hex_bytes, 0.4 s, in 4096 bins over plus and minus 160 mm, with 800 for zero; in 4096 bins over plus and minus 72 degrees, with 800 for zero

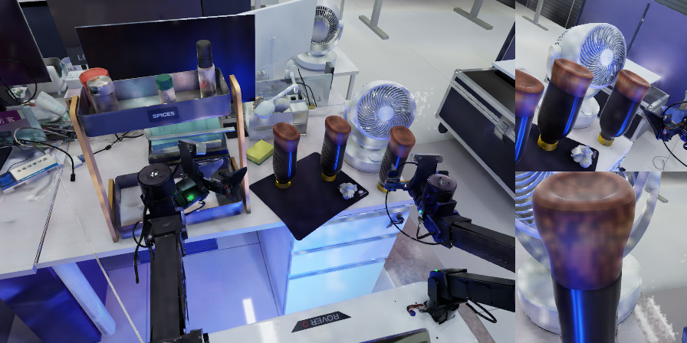R 430 683 736, 3 11 99, 100 0 -3, 88. L -60 531 574, 72 0 70, 65 -36 -67, 87. Camera 867, 0 69 73, 100 0 0

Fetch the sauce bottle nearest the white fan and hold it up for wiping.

7097F69D47F880B7FF000800800800800800800000
